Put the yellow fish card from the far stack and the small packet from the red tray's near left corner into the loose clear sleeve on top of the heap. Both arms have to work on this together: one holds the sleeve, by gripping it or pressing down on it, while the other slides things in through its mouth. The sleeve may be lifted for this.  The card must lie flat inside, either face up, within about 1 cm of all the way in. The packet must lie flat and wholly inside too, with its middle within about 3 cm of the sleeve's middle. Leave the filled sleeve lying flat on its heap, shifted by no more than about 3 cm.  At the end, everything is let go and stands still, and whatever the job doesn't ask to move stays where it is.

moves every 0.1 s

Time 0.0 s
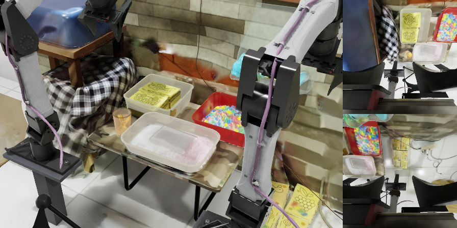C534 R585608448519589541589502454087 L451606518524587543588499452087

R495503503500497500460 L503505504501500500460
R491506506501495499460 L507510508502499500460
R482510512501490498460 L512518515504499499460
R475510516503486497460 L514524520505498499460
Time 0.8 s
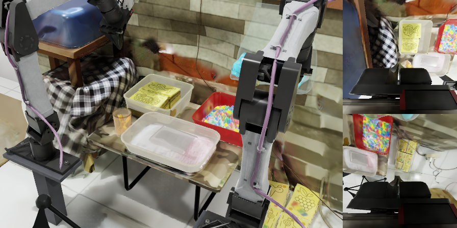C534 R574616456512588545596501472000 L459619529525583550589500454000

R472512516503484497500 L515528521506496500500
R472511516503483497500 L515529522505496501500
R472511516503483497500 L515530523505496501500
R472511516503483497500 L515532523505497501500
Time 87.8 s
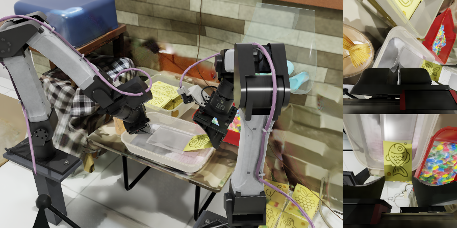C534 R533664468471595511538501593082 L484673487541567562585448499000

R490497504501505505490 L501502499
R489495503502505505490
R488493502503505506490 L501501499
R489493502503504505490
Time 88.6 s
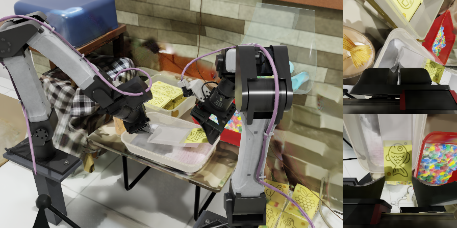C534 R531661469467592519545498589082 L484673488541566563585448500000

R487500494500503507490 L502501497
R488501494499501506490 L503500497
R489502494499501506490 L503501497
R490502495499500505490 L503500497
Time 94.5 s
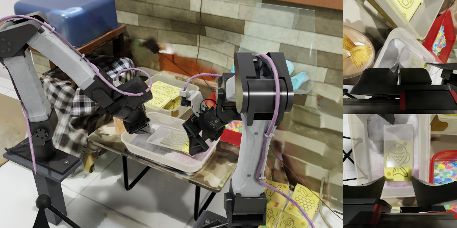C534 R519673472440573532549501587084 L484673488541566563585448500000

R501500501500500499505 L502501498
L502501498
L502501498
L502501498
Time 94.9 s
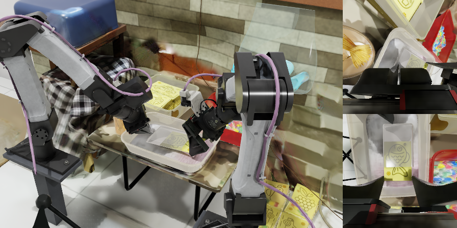C534 R519673472441574533549501587086 L484673488541566563585448500000

R500496501 L502501498
R500492501 L501501498
R500482503 L501501498
R501471506 L502501498
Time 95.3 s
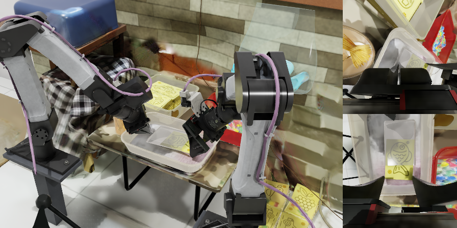C534 R519673470442576529549505587086 L484673488541566563585448500000

R500463510505499501500 L502501498
R500459513507499502500 L502501498
R500466513508499502500 L502501498
R499476511507499502500 L501501498
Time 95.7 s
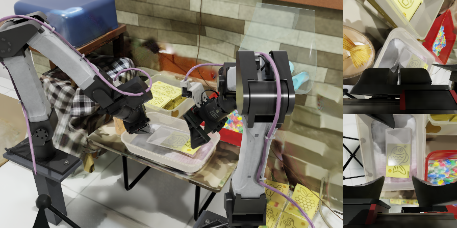C534 R520666471442576530550504587086 L484673488541566563585448500000

R498483507506499501500 L501501498
R498484506505498501500 L502501498
R498484506505498502500 L502501498
R498484507506498502500 L502501498
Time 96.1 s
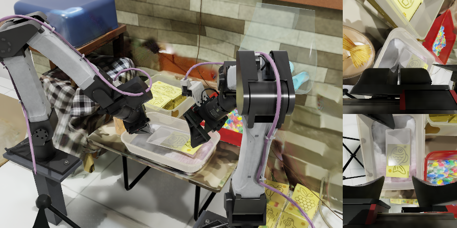C534 R520665471442575530550504587086 L484673488541566563585448500000

R498486506505499502500 L501501498
R499491504504499501500 L501501498
R500495503 L502501498
L502501498
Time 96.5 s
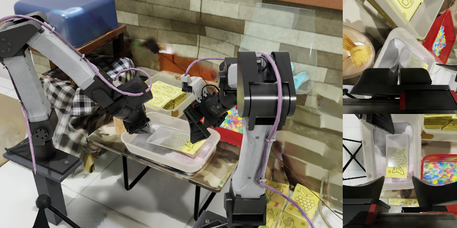C534 R519662472441574532549501587086 L484673488541566563585448500000

L502501498
L502501498
L502501498
R502499503498500498460 L503496498499500498500
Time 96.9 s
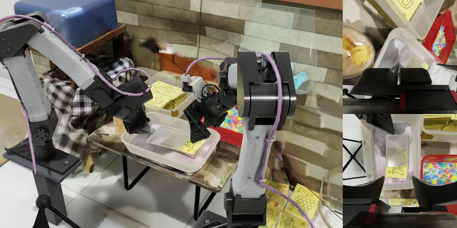C534 R519662473440574532549501587078 L484673488541566563585448500000

R504498506496500497460 L504492498499500497500
R510496514491501493472 L506488497499500497500
R515501518486502489494 L507485497499500497500
R520503524484502486500 L508489496499501498500
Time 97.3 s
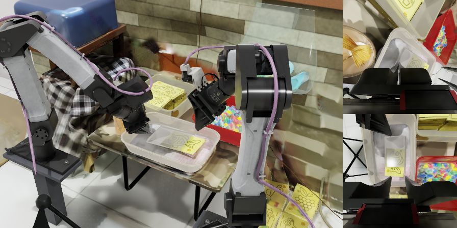C534 R521657477444579525549507587042 L484673488540567563586449500000

R523502525484502484500 L510493496499501498500
R526505529484501483500 L511496496
R528507532484501482500 L511498496
R528515532486501484500 L509500496
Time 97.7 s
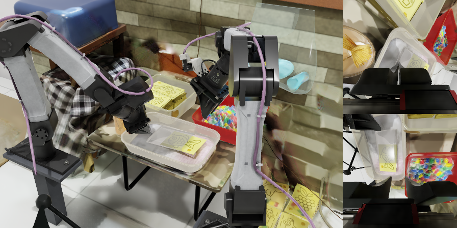C534 R526654487455589510551516585042 L484673488539567563586450500000

R526520527489501486500 L508501496
R523522519490501488500 L507502495
R518519512492500491500 L506502495
R513521507494500493500 L505502495
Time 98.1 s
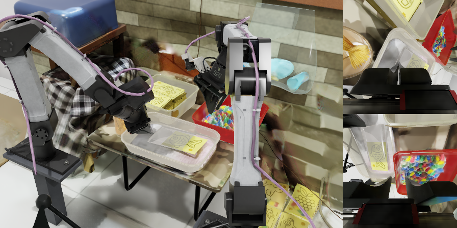C534 R531656495463593505553517583042 L485673488540567563586449500000

R510523503495500494500 L505502496
R508524500494500495500 L504502496
R508524500494500495500 L504502495
R507524501495500496500 L504502495
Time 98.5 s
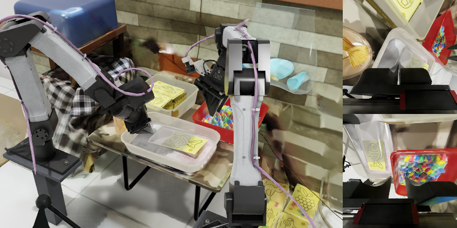C534 R533659495465593503553518583042 L485673488540566563586449500000

R507523500495500496500 L504502495
R506523499496500496500 L504502496
R506523498495500496500 L504502496
R505522495494500497500 L504502496
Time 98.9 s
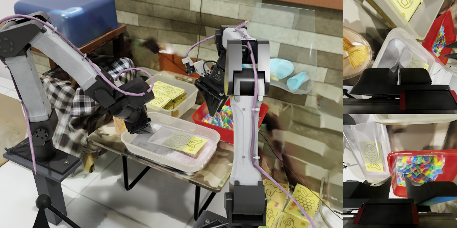C534 R533660497465594505553516583042 L485673488540566563586448500000

R505522493493500497500 L504502495
R505521493494500497500 L504502495
R505520493494500497500 L504502495
R505520492493500497500 L504502495
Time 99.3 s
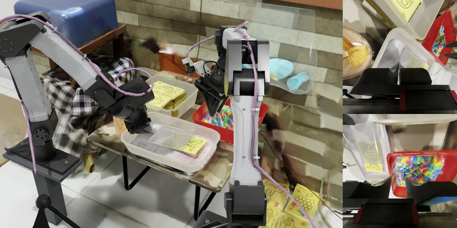C534 R533661497465594505553515583042 L485673488540566563586448500000

R505520491493500497500 L504502496
R504519492494500497500 L504502496
R503512494496500498500 L504502495
R501505498 L504502495
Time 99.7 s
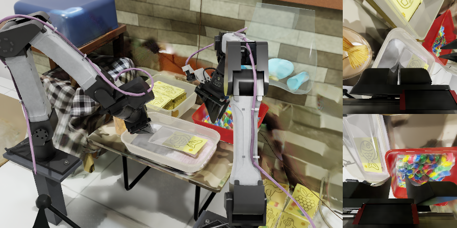C534 R534665495467595500554519582042 L485673488540566563586448500000

L504502495
L503502496
L503502496
R499505499499501500500 L505496495498501498500
R499509498498503500500 L506491495498501496500
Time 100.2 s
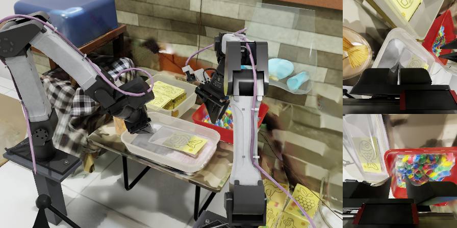C534 R534666495468595500554519582042 L485673488540566563586448500000

R499514496497505501500 L508484495499501493500
R499517495496507501500 L510477495499501490500
R499516495496506501500 L509477495499501491500
R499515495496506500500 L509479497499500491500
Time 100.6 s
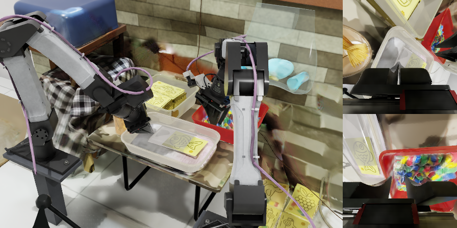C534 R535671495468595500556519581042 L485672487542567561585447500000

R497513495498504500500 L510481498500499495500
R497512494498504499500 L511482497501499498500
R496508494500503499500 L514484498501499498500
R495504494502503498500 L516487499501499497500
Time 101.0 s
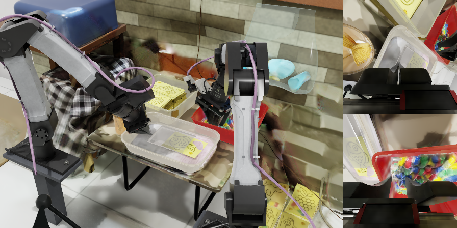C534 R535675496469595503558516580041 L484673487538570561588452500000

R496503494502502497500 L516490499501499496500
R497503494501502496500 L514493499501499495500
R498503494501501496500 L512494499501499495500
R498504495501501495500 L511497498501499495500
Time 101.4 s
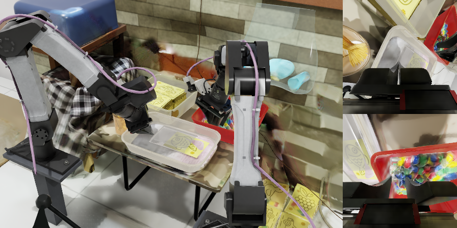C534 R536675496472596508559511580041 L485673487538569561587452500000

R498504495502501495500 L510499498500499496500
R497505494502501495500 L508501498500499496500
R497505494501501495500 L507502497500499497500
R496505493499501496500 L504503497
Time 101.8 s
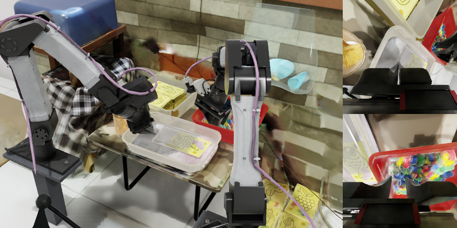C534 R536676497476596513559504580040 L487673487539568562586450500000

R496505492498502498500 L503502496
R496504491497502499500 L503502496
R495504491497502499500 L503502496
R495504491497501500500 L503502496
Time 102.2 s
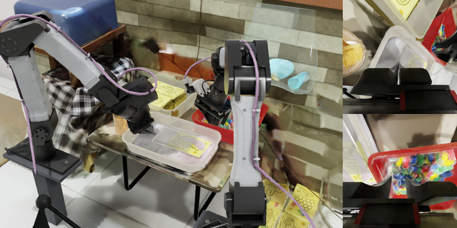C534 R536676497477596514560503580040 L487673487539568562586449500000

R495504491497501500500 L503502496
R495504491497501500500 L503502496
R495504491497501500500 L503502496
R495504491496501500495 L502499497499500498505
R495503491496501500495 L500497498499500497500
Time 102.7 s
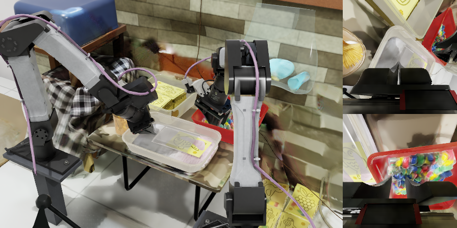C534 R537676497477596514560502580038 L487673487539568562586449501000

R495503491497501500490 L499493499499500495500
R494503492497501500490 L498489499499501494500
R493503491496501501490 L499486498500501494500
R492503490496501501490 L503483499500501493500
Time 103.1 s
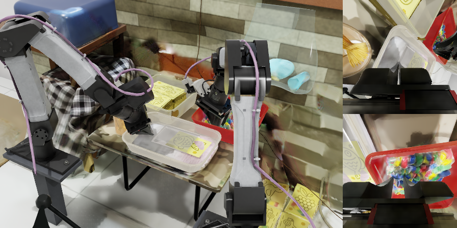C534 R537676497478596515560501580028 L485673487541568561586448500000

R492503491496501501490 L507479500500500492500
R492503491496501501495 L508478500501500492500
R493503492497501502495 L508476501501499491500
R493503492497501502495 L509474502502499490500
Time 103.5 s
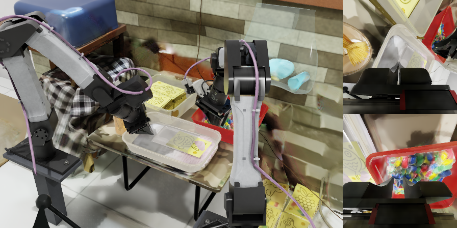C534 R537676497479597515560501580027 L485672486542568560585447500000

R493503492497501502505 L509474502502499490500
R493502493497501502500 L508478502502499491500
R494502493497501502500 L508480502502498492500
R494502493497501502500 L508481502502498493500
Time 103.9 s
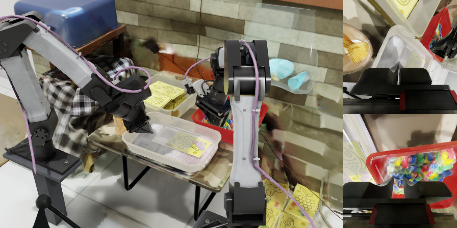C534 R537676497479597514560501580027 L485671486544567560584446500000

R494502493497500502500 L509480502502498492500
R494502494497500502500 L509480502502498492500
R494502494498500502500 L508481503502498493500
R494502494498500502500 L507485503501498494500
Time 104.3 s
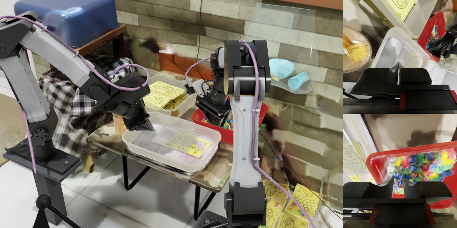C534 R537676497479597514561501580027 L485669487545565561583444500000

R494502494498500502500 L507489502501499496500
R494502494498500502500 L506492501500499497500
R494502494498500502500 L506493501
R494502494498500502500 L504495500
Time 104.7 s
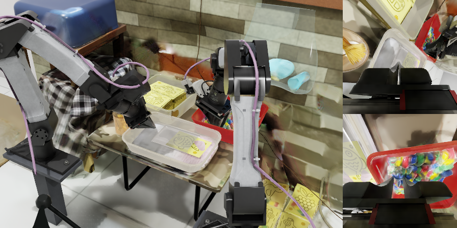C534 R537676496479597514560502580027 L486666487546563562581441500000

R494502495498500502500 L502498500
R494502495498500502500
R494502495498500502500
R494500496498500502500 L505501498500501503500
R495497497498500502500 L510502497500501507500
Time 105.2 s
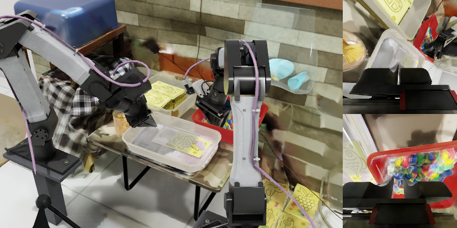C534 R537676496479597514560502580027 L488665487546563562581441500000

R495488500 L512508498500500509500
R496480503 L510516497500500510500
R496467509 L503520498500500508500
R496455515504500502500 L499522499500500505500
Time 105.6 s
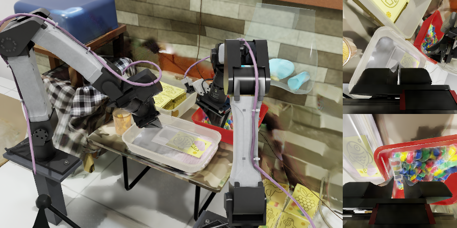C534 R537671493479598506560508579027 L492667487542566562584446500000

R496460518507500502500 L497518499500500504500
R493462510506499500500 L495520499500500504500
R491461498503498498500 L493522499500500505500
R487464488503496493500 L492523499500500505500
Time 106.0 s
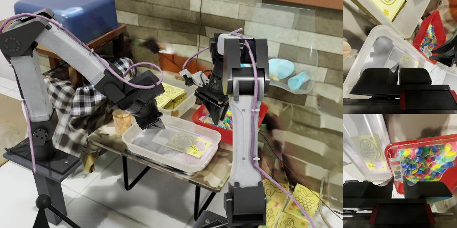C534 R535664490480598501559511580027 L494668487543565562583444501000

R487468482504495489500 L489525499500500506500
R490472480505496489500 L488524499500500506500
R493479475503497489500 L486523498500501507500
R494485471502497488500 L487521499500501507500
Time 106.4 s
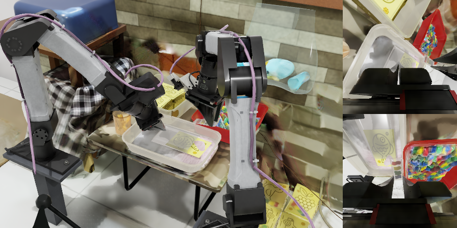C534 R530661481490599498554507584026 L494669487544565562583444501000

R495487476502498490500 L487520499500500506500
R493492478504499493500 L485520499500500506500
R494497481506500495500 L483520499500500506500
R495496487506501497500 L486516500500501505500
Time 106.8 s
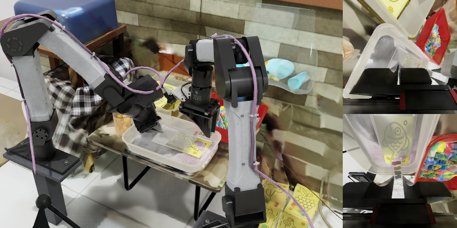C534 R527664470498600493552507585026 L492671487542566562584446501000

R495497491506501498500 L487511500500501504500
R496499496507501499500 L487509500500500504500
R496499496507501500500 L487508500500501503500
R496498501507501500500 L485507501
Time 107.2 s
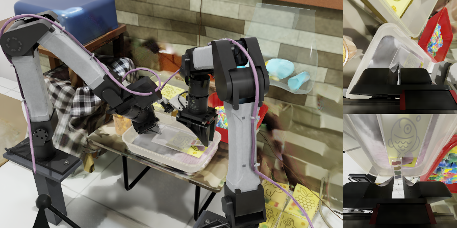C534 R526668466499600494552506585026 L491672487542567562584446501000

R498496504507501500500 L484506501
R498496507507501500500 L486506500500501503500
R499492507506500500500 L489506500500501503500
R499491508506500500500 L487506501500501503500
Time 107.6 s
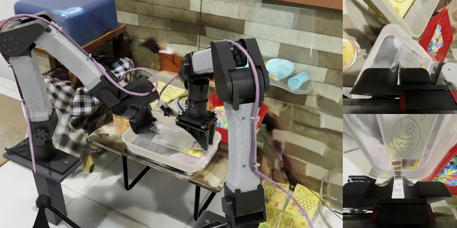C534 R525670465499600494553506585026 L489672487542566562584446501000

R499493509507500500500 L484506501500501503500
R499493509507500500500 L485506502500501503500
R499491508506500500500 L486506502500501503500
R499489508506500500500 L486506502500501503500
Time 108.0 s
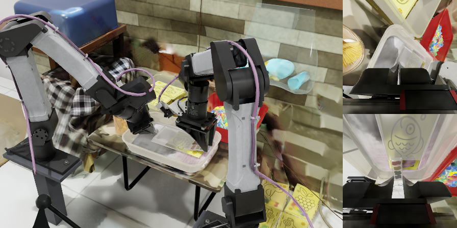C534 R525671465499600494553505585026 L487672487542566562584446501000

R499489509506500500500 L487506502500501503500
R499489509506500500500 L489506502500501503500
R499489509506500500500 L491506503500501503500
R498489509506500501500 L491506503500501503500
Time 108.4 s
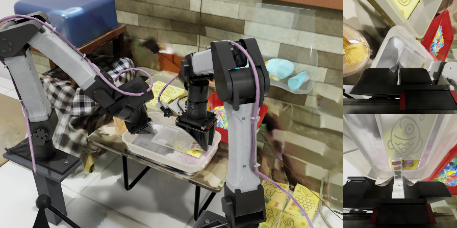C534 R525670465499600496553504585026 L485673487541566562585447501000

R499490507505500501500 L493505501500501503500
R499494506503500501500 L497503499
R499496504
R499498504
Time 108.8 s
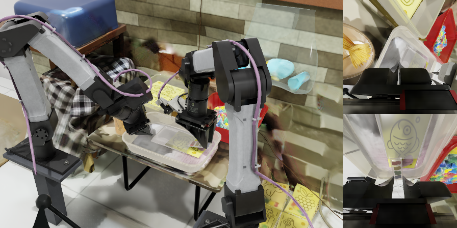C534 R525669466498600498553502585026 L484674487541567562586448500000

R499498504
R499498503
hold
hold
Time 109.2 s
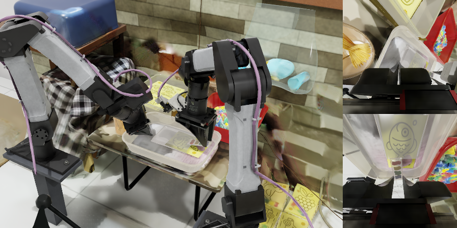C534 R525668467498600499553502585026 L484674487541567562586448500000

hold
hold
R501500500501500501500 L499496501500500499500
R501499500502500503500 L498492502500500497500
R501498499503500505500 L500486502500500495500
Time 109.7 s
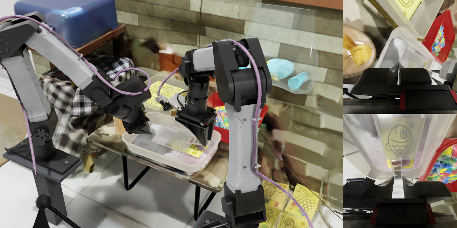C534 R524668469497600502553500585026 L484672487542566562584446500000

R501497496503499507500 L501483502500500494500
R502500492502500508500 L506484500500500495500
R502502490500499508500 L510487499
R501505489498499506500 L519492497500500501500
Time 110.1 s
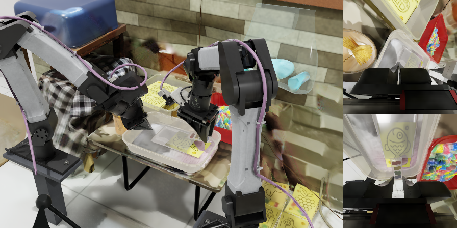C534 R525665469492599509554497584026 L484668488544565562583444500000

R500506490497498504500 L530490495500500503500
R500507491497498503500 L535493494500500503500
R501507491497498503500 L533496494500500503500
R501507491497499502500 L524496495
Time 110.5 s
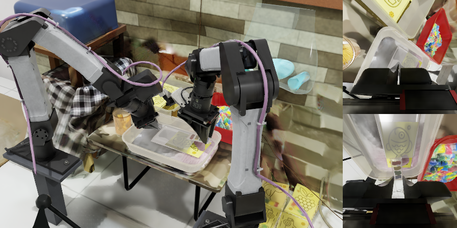C534 R525666468490599507553499585026 L491668487540569561587450500000

R500504494498499502500 L518501496
R500502497 L513505497
L511505498
L509506498
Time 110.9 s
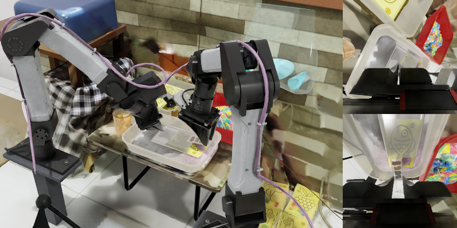C534 R525667467488599506552501585026 L493669487540569561586450500000

L507508498
L505511498
L503513498
L502514498
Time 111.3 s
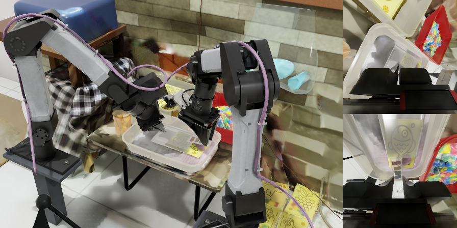C534 R525667467488599506552501585026 L494670487541568561585448500000

L501514498
L501514498
L501511498
L501509498
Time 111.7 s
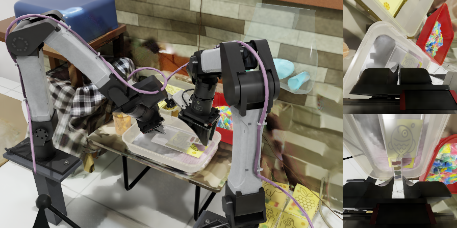C534 R525667467488599506552501585026 L494672487541568561585448500000

L501508498
L501508498
L501508498
L499507498
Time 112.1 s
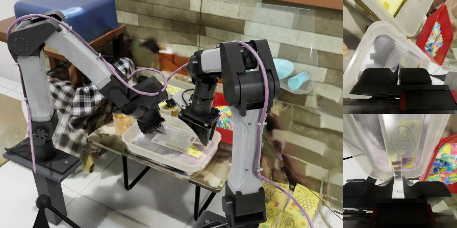C534 R525667467488599506552501585026 L495672487541567562585448500000

L499507498
L499506498
L498506498
L498506497
L498506497
L497506498
L495506498
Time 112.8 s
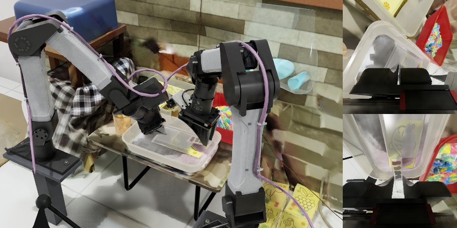C534 R525667467488599506552501585026 L495672487541566563585447501000

L492506499
L490505500
L487505500
L485505500499501503500
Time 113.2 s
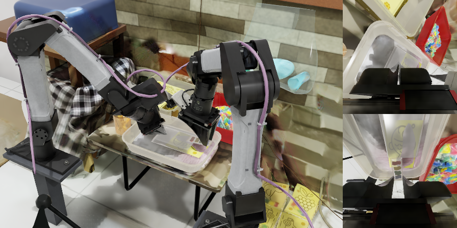C534 R525667467488599506552501585026 L495672487542565563584445501000

L485505500499502503500
L484505501499502503500
L484505501499502504500
L483505502499502504500
